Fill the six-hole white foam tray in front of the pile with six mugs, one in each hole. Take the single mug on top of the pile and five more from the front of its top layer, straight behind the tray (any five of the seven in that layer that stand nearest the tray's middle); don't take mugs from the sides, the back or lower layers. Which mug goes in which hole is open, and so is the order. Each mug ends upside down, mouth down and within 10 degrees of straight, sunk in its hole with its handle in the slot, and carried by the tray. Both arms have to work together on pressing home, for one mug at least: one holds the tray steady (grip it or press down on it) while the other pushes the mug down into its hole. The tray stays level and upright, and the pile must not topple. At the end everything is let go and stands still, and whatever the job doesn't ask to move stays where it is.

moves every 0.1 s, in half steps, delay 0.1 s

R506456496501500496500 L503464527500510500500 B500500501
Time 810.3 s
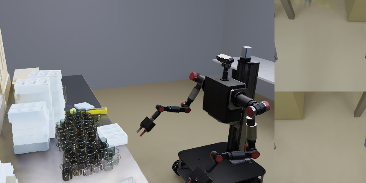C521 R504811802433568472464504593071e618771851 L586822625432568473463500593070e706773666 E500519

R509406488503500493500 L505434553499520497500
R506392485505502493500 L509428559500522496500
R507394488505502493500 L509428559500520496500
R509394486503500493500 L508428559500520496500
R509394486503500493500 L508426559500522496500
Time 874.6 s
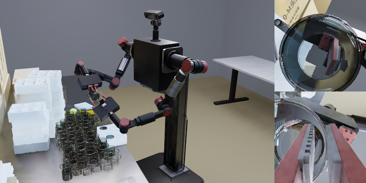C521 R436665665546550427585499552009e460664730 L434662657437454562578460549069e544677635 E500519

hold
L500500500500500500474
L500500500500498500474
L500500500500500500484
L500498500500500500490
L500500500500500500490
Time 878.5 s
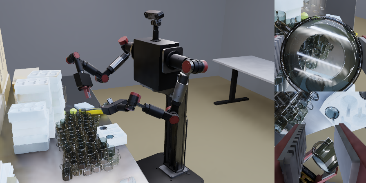C521 R421673672530584456532535588022e438658735 L451682661446531578578484560054e555683620 E500519

R489516495503490514500 L508522513483504493490
R492516494503490514500 L507522514483504493490
R492516494501490513500 L506520516483504496490
R492518494500490514500 L506520516483504496490
R492518494502488516500 L506520516484502494490
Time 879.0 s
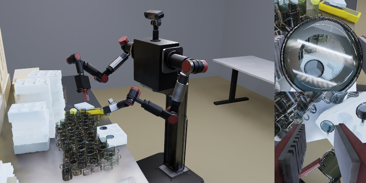C521 R418677671523589460518537591022e438658736 L453688665451547573579490560054e553682620 E500519

R493518496503488514500 L506520516484502494490
R494516494503490514500 L504520515482504495490
R493518493503490514500 L504520515482504495490
R493518493503490514500 L504520515484504494490
R494516494503490514500 L504520515484504494490
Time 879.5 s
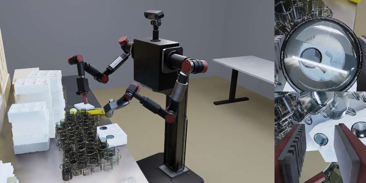C521 R417682669515592464503536593022e438659737 L455694670456560566581495559054e550681621 E500519

R494518494503490514500 L505520518482502495490
R493518493503490514500 L503520517482502495490
R494516491502490516500 L502518516486504496490
R496516492502488516500 L503518517488502497490
R496518492503488514500 L503518517489502498490
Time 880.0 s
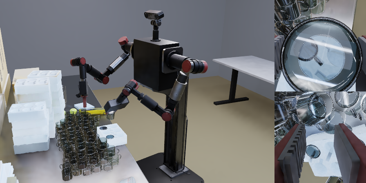C521 R415687667505594467488534593022e439661738 L456699674461572558582500557054e547680623 E500519

R496518492503488517500 L503518517
R494516494503486521500 L503518517
R496516492503484521500 L505520518
R496518492503484521500 L504520519
R494516491503484521500 L502518518
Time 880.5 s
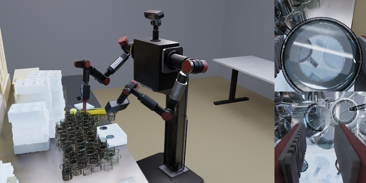C521 R414692665493595469470527591022e440663739 L457705679462574555583501556054e547680626 E500519

R496516492504484519500e516512501 L502518518
R496516492503484521500e518512502 L502518518
R496518492503486521500 L503518517
R499510494502492511500 L501510510e506502523
R498508496502492511500 L501510510e505502528
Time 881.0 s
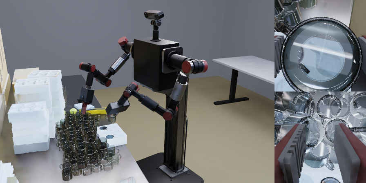C521 R412696663479593470453517587022e443667741 L457709683462574555583501556054e549682629 E500519

R497510493503488514500 L501512513
R499510494501490513500 L502512511
R498510496501492513500 L502510511
R499510494502490511500 L502510511
R498508496502492511500 L501510510
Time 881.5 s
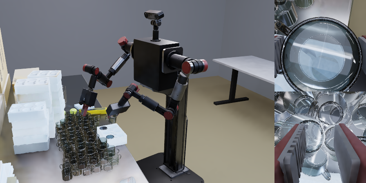C521 R412699661471591469443510582022e444668742 L458712686462574555583501556054e551682633 E500519

R498506496502494511500 L500508507e504500522
R498506496502494508500 L500506507e505498525
R498506496500494507500 L502506508
R499506497502494508500 L501506506
R498506499503494507500 L501506506
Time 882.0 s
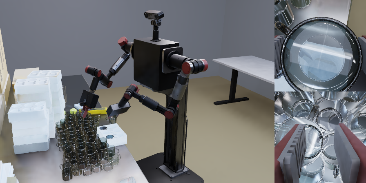C521 R412700660465588468438504578022e445670744 L458714689462574555583501556054e552682636 E500519

R498504499501494506500 L500506507
R499504497500496507500 L501506506
R499506497 L502506501e503498517
R500508500 L502506497e504500515
R499508502 L502506497
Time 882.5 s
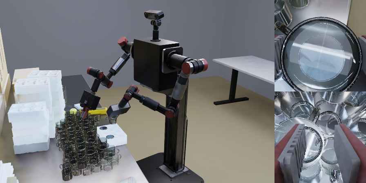C521 R412702659462587467434500576022e445671745 L458716690461574555583501556054e553682638 E500519

R499508502 L502506497
R500508500 L502508497
R500510500 L502508497
R500506500 L502504497
hold
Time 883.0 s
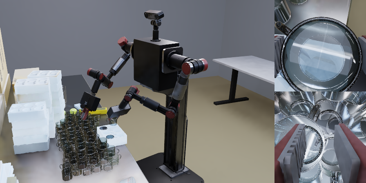C521 R412704659462586467434500575022e446671746 L458718689462574555583501556054e554683638 E500519

hold
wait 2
R500502500 L501502498
R500504500 L501506496
R499504502 L501506496
R497506501 L502506497
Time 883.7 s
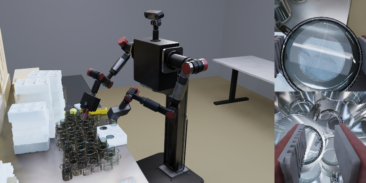C521 R411705659462586467434500575022e446672746 L459719688462574555583501556054e555683638 E500519

R500506500 L503508495
R500504500 L503508495
R500504500 L502506497500498500490
R499506502501500498500 L502506497
R499506502 L503508495
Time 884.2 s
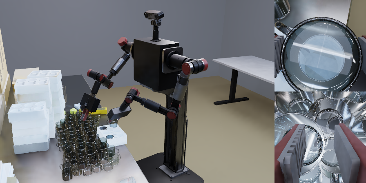C521 R411706659462587467434500576022e446672747 L459721687461574555583501556054e556684637 E500519

R500504500 L501506496
R500504500 L501508498
R500504500 L500508500499500497490
R500506500 L500508500
R500506500 L500506500498500499490
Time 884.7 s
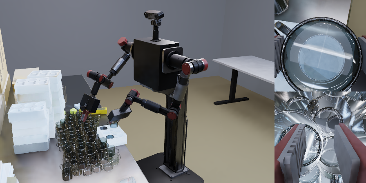C521 R411707659462587467435500576022e446672747 L460723687462574555582500557054e556684637 E500519

R500504500 L500506500
R500504500 L497506501497500498490
R500504500 L497506501493500496490
R500504500 L499508502493500496490
R500504500 L498508503493500496490e491494518
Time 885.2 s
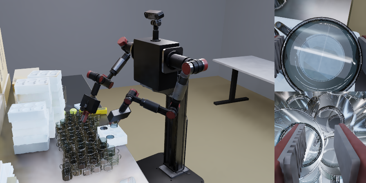C521 R411708659463587467434500576022e446673747 L460725687464577552582500557054e555683638 E500519

R500504500 L496506502493500496490e489492519
R500504500 L498506503493500496490
L499504502
R500504500 L499504502495500497490
R499508502 L497508501493498496490
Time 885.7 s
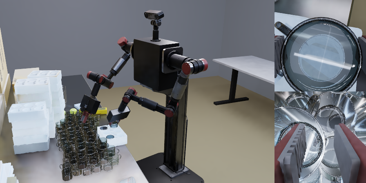C521 R411709659463587467434500575022e447673747 L459727688467581548582500557054e552681641 E500519

R499510502 L498508503493500496490
R500508500 L498506503493500496490
R500508500 L496506502493500496490
R500508500 L496506502493500496490
R500506500 L497504501
